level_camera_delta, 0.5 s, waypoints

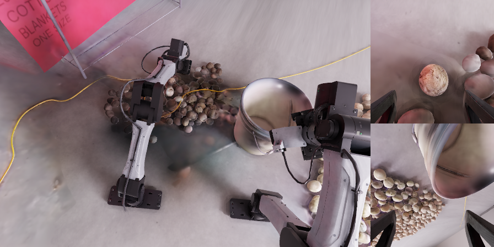R 354 520 263, 32 86 41, -20 -36 91, 78. L -6 770 775, 19 72 67, 97 -2 -25, 72. Camera 848, 2 87 49, 100 -2 0

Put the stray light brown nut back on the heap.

R500500500500500500501 L512545522499500501496
